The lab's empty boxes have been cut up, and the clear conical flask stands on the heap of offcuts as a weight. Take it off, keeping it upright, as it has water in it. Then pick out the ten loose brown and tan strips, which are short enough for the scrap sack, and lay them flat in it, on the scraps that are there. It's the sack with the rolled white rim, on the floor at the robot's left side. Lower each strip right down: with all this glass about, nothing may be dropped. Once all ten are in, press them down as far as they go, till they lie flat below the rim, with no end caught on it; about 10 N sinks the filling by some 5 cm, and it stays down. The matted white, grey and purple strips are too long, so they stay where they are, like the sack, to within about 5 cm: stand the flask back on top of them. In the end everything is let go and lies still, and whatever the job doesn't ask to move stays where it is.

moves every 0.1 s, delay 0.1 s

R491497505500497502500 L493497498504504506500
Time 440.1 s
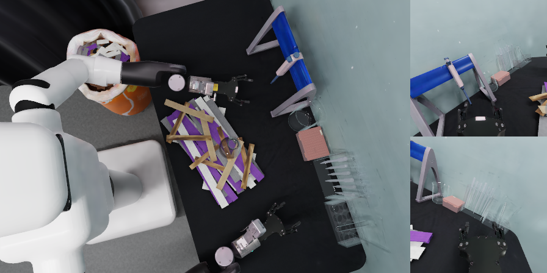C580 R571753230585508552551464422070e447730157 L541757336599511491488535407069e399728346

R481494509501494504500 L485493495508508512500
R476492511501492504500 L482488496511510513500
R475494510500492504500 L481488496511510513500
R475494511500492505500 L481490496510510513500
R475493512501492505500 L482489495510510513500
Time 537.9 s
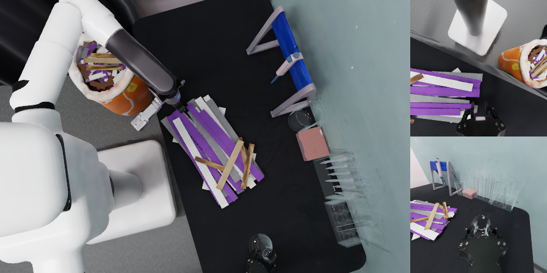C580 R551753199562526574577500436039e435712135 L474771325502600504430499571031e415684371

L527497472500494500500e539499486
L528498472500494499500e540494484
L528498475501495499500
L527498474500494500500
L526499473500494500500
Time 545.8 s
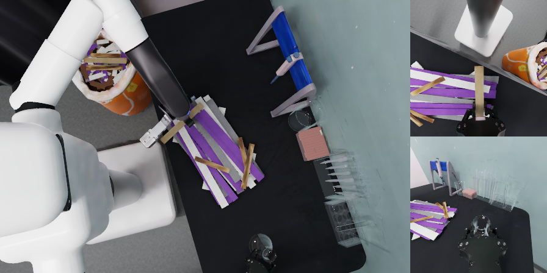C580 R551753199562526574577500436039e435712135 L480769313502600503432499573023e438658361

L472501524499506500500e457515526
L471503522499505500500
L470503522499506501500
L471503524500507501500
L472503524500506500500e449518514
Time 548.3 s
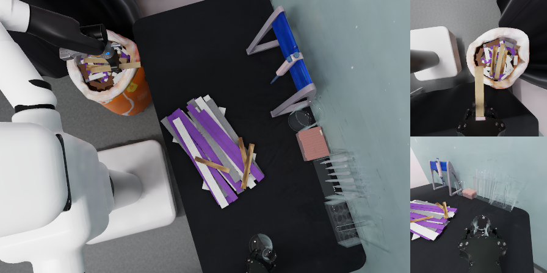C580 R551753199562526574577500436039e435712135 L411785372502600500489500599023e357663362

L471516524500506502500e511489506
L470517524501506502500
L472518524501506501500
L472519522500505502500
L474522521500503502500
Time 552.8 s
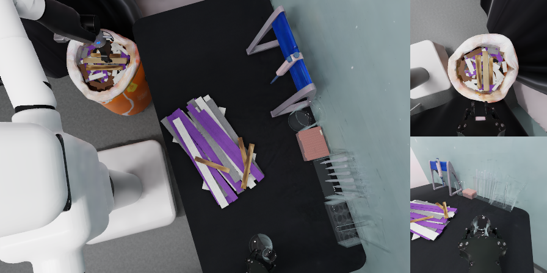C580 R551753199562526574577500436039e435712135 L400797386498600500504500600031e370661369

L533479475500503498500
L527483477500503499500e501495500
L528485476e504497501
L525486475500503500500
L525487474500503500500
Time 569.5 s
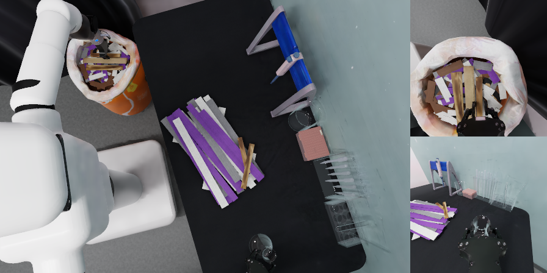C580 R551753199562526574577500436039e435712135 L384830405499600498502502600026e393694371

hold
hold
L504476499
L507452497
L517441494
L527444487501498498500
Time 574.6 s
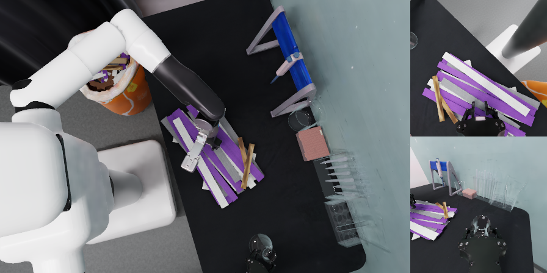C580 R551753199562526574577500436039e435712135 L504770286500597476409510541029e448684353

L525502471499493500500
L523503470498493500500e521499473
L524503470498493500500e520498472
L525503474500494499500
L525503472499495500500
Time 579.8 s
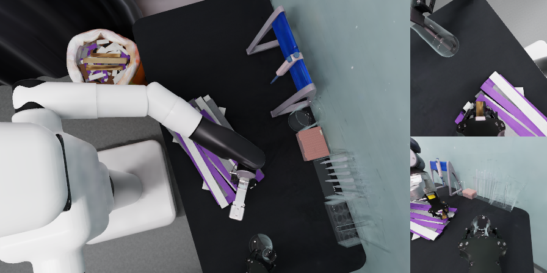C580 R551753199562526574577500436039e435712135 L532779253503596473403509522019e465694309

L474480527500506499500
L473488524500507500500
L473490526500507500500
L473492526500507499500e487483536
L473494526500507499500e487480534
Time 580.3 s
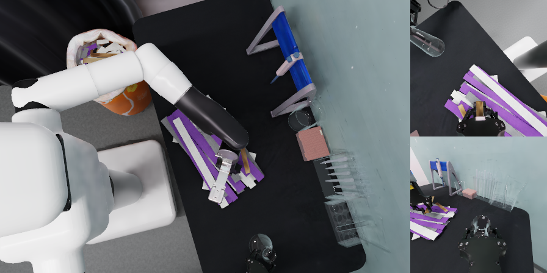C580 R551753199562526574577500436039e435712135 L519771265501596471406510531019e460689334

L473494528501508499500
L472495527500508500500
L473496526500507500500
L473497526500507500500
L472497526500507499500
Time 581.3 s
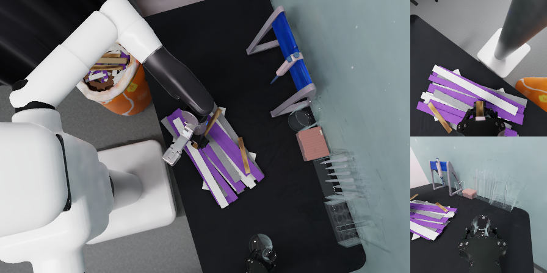C580 R551753199562526574577500436039e435712135 L490768289494596472418511556019e441677360

L472499525500507500500
L471499525500506500500
L471500525500506500500
L471500526500507500500e472489514
L472501525500507500500e472489512
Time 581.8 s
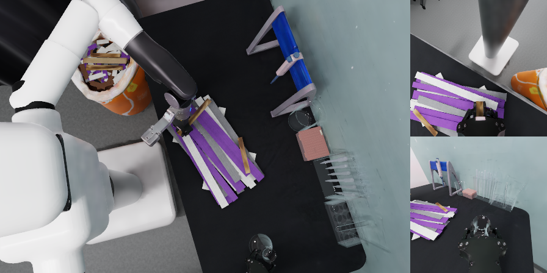C580 R551753199562526574577500436039e435712135 L476768301490596473426511566019e428674368

L473501525500506499500
L472501525500506500500
L471501525500507500500
L472501524500507500500
L471502524500506500500
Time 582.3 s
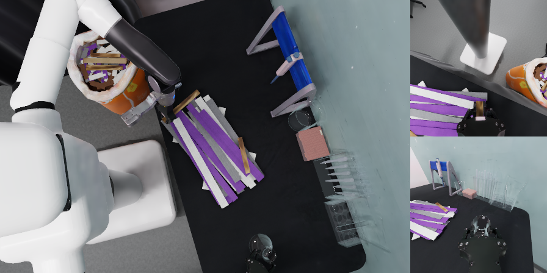C580 R551753199562526574577500436039e435712135 L462768314487596474435512575019e413671373

L471502524500506500500
L471503524499506500500
L472503524499506500500
L472503524500506500500
L471504523500506500500
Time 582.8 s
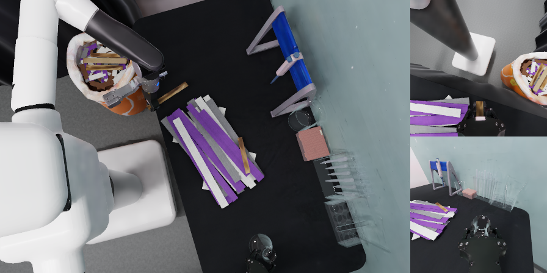C580 R551753199562526574577500436039e435712135 L447770326484596476446512583019e396671375

L471504522499506500500
L470505522499506500500
L471505523500506500500
L470505523500506501500
L471505522499506501500
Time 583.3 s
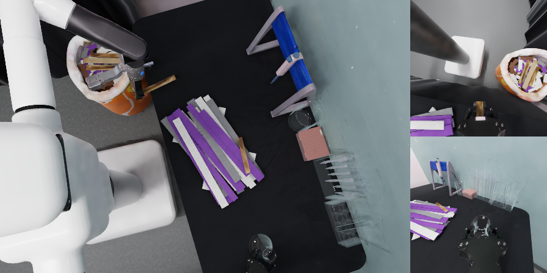C580 R551753199562526574577500436039e435712135 L433772338482596478457512590019e381670373

L471507523499506500500
L471507523500506500500
L470507523500506501500
L471507522500506501500
L472508523500506500500
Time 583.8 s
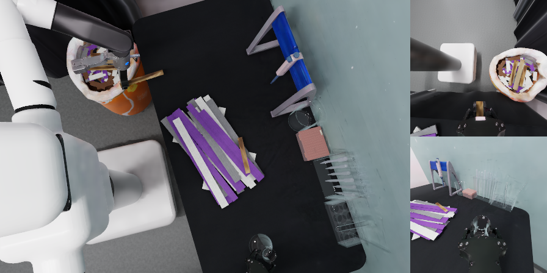C580 R551753199562526574577500436039e435712135 L419776350478596481470512595019e369669369

L472508522499506500500e486492493
L472508522499505500500e491488495
L470509523500506501500
L469510522500506501500
L472510522500506501500
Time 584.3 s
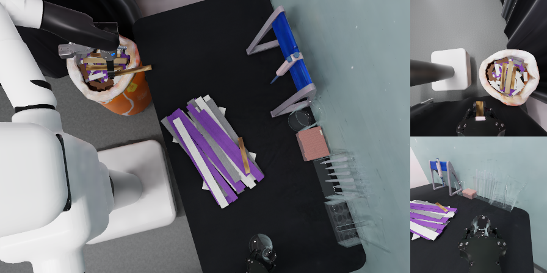C580 R551753199562526574577500436039e435712135 L405780361476596483482513598019e363666366

L471511522499506501500e505484501
L472511523500506501500e508483503
L469513523500507502500
L470514521500507501500
L471514522500507501500
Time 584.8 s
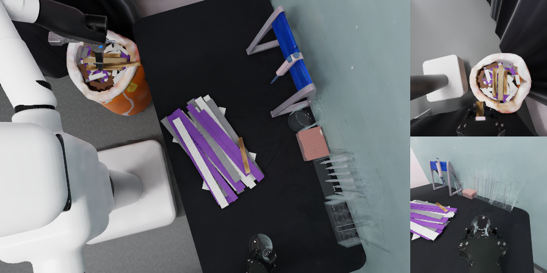C580 R551753199562526574577500436039e435712135 L392786373474596486495513599019e364661366

L471515521499504501500
L473517521499502501500
L473518521500502501500
L474520521
L474521520
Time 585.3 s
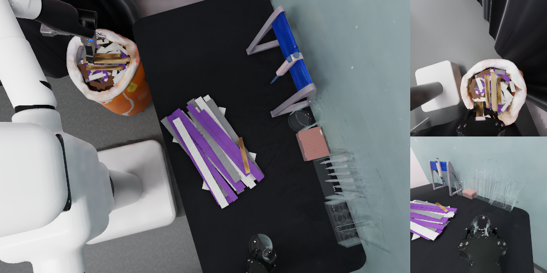C580 R551753199562526574577500436039e435712135 L379794384474596487501513599019e369662368

L475522519
L478525518
L480527517
L481528517
L483531515
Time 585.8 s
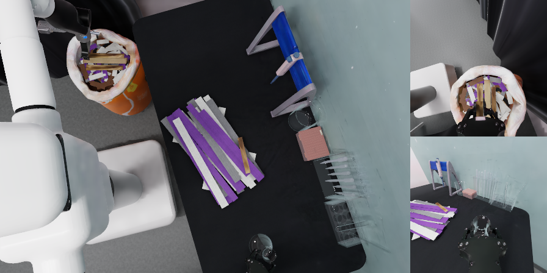C580 R551753199562526574577500436039e435712135 L370807393474596487501514599019e379671372

L485533511
L487531508e519537498
L489520505e506526496
L493517502
L496517501
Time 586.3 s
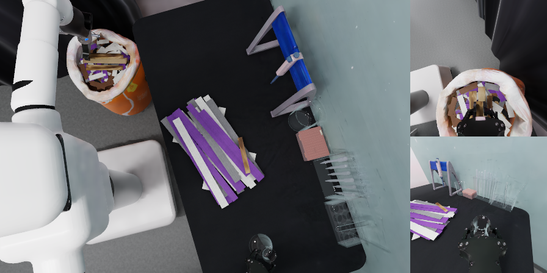C580 R551753199562526574577500436039e435712135 L365820398473595488501513599019e390686373

L500517500
L499513500
L500511500
L500509500
L500508500
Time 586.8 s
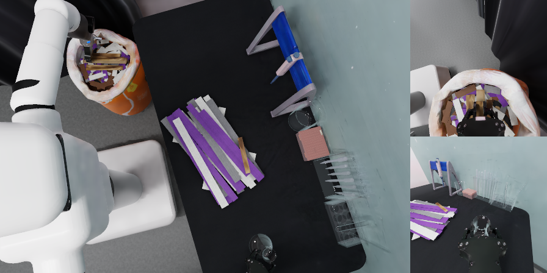C580 R551753199562526574577500436039e435712135 L364827398472595488501513599019e393694371

L500508500
L500508500
L501507499
L501503500
L501501499
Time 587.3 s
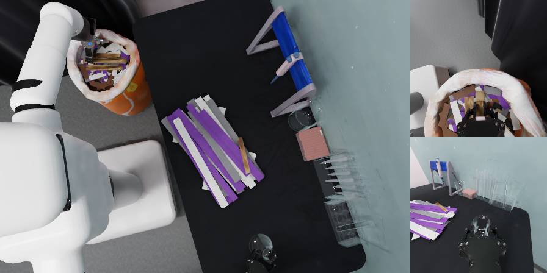C580 R551753199562526574577500436039e435712135 L364830398472595488501513599019e394698369

hold
hold
L501500500500500500514
L501500500500500500508
hold
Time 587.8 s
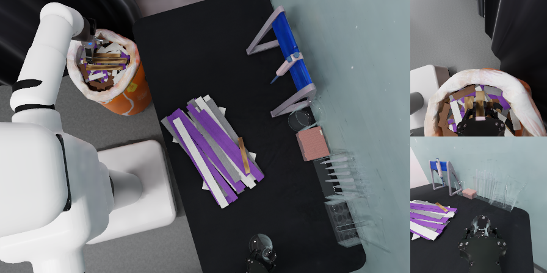C580 R551753199562526574577500436039e435712135 L364830398472595487501513599025e394699369

hold
hold
hold
L506477500
L512453499
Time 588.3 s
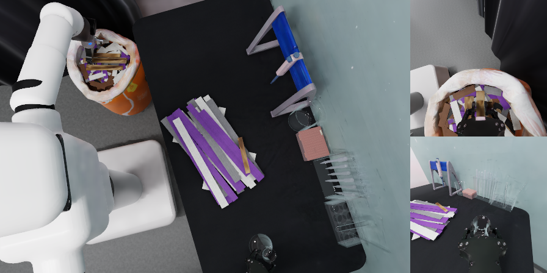C580 R551753199562526574577500436039e435712135 L365829398472595487502514599027e393696369

L524443499
L536448495
L548456488501493496500
L552460486501487496500
L551466483501485496500
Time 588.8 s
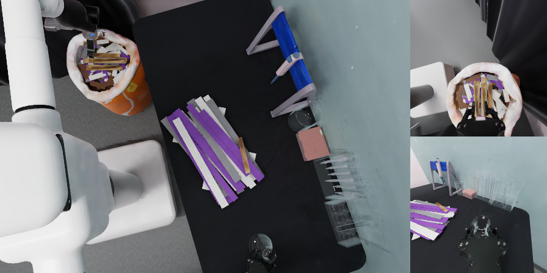C580 R551753199562526574577500436039e435712135 L377805395471595487496513599027e382672373

L551470482502484496500
L543476483501487497500
L537481485501489498500
L532484486501490499500
L532485484501490498500
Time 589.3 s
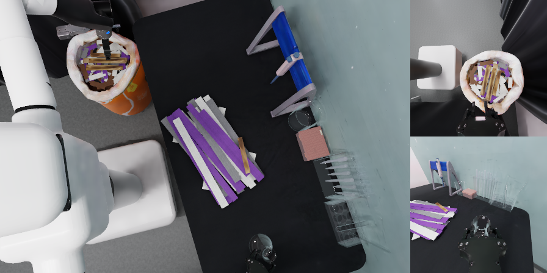C580 R551753199562526574577500436039e435712135 L398792386478596483472510595027e374666371

L532486484501490498500
L532486484501490499500
L532487484501490499500
L533488482501491499500
L532489482501491499500e508499503
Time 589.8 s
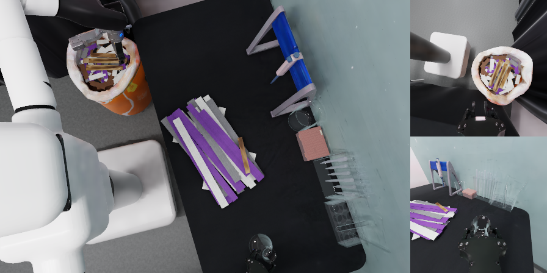C580 R551753199562526574577500436039e435712135 L413785379483597482454509588027e374667371

L533489481501491499500
L529491481501491500500
L529492480501491500500
L531492481501490499500
L532492480501490499500
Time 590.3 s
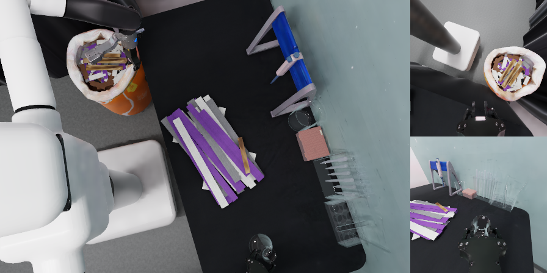C580 R551753199562526574577500436039e435712135 L429780369487597481439507579027e378668372

L532492480501491499500
L532492479501491499500
L532492479501490499500
L532493479501490500500
L532493479501491500500
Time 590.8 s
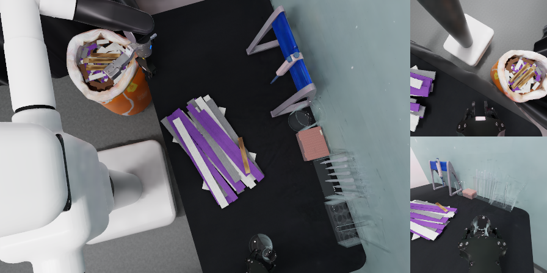C580 R551753199562526574577500436039e435712135 L444777360491598481425505566027e384671374

L532494478501491499500
L532494478501490499500
L531494478501490500500
L532495477501491500500
L532495477501491500500
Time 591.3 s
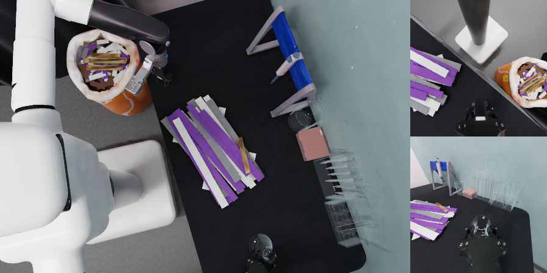C580 R551753199562526574577500436039e435712135 L460774349494598483414504551027e394675375

L532495477501490500500
L532496478501490499500
L531496478501491500500
L531497478501490500500
L532497477501490500500
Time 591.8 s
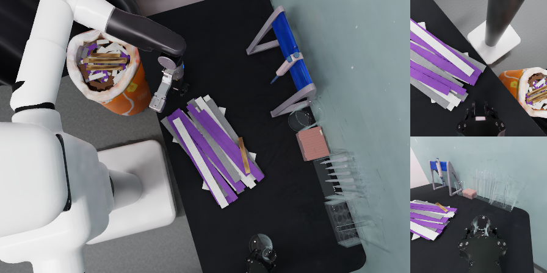C580 R551753199562526574577500436039e435712135 L475772339497599484406502534027e407679374

L531497477501490500500
L531497477501490500500
L531498476500490500500
L531499476500490500500e535498487
L531499477501490501500e536495485
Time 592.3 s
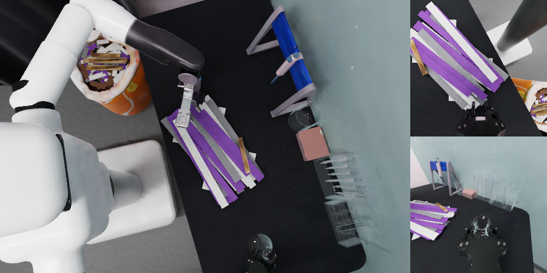C580 R551753199562526574577500436039e435712135 L490771327499599485401501516027e422683369

L531499480502491501500
L531500478501491501500
L530501477501490501500
L531501476501490500500e533497478
L531501476501490500500e532495476
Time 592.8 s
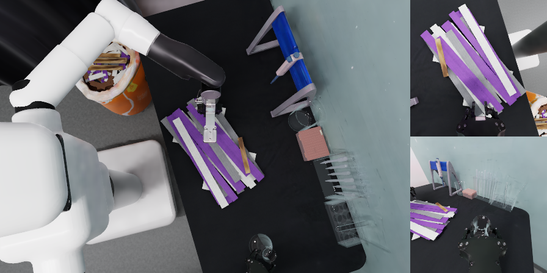C580 R551753199562526574577500436039e435712135 L505771316500599486400499497027e438684361

L531503480502490501500
L531504479501490501500
L531504478501490501500
L528506479501494501500
L524507481e522497471
